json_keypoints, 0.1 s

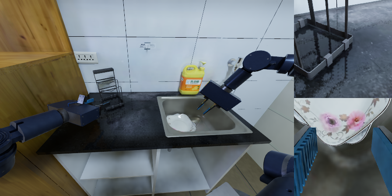R 447 -507 208, 27 30 -91, -80 -46 -39, 35. L 601 28 299, 72 -64 -27, -67 -75 1, 92. Base. Head -23 31. Camera 143 -29 572, 79 -33 -52, -38 -92 1
{"right": {"points": [414.6, -543.6, 317.4, 469.1, -494.8, 218.4, 424.7, -520.2, 196.9]}, "left": {"points": [515.0, 105.4, 331.7, 563.7, -13.2, 299.1, 638.1, 69.9, 298.5]}, "base": [0.0, 0.0, 0.000], "head": [-0.401, 0.549]}

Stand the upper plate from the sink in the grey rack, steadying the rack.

{"right": {"points": [413.0, -548.9, 253.3, 468.8, -500.0, 155.0, 424.7, -525.4, 133.0]}, "left": {"points": [514.9, 105.4, 331.4, 563.8, -13.2, 299.0, 638.1, 70.0, 298.3]}, "head": [-0.399, 0.549]}
